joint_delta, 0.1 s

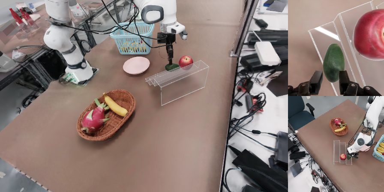R joints 22 25 -2 -108 -8 134 0, 610 191 109, 5 -11 -99, 44 -89 12, 31. Camera 880 -591 706, -38 57 -73, 90 41 -15

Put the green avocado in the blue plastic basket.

R498509499500500508504529
